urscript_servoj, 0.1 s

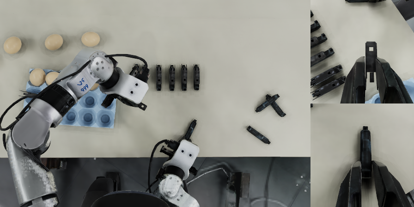R joints 12 -18 41 -37 32 20 -72, 197 -133 9, 74 -36 -57, -44 -90 0, 13. L joints -96 39 -87 37 -44 -5 -76, 287 -1 93, -33 -56 -76, -87 49 1, 13. Camera 152 -2 864, 17 -6 -98, 0 -100 6
servoj([0.2154, -0.3173, 0.7111, -0.6537, 0.5627, 0.3489, -1.2493]) # right
rq_move(213) # right
servoj([-1.6688, 0.6893, -1.5250, 0.6412, -0.7702, -0.0883, -1.3186]) # left
rq_move(215) # left

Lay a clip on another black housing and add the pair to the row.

servoj([0.2002, -0.3223, 0.7040, -0.7177, 0.5974, 0.4285, -1.2901]) # right
rq_move(255) # right
rq_move(255) # left
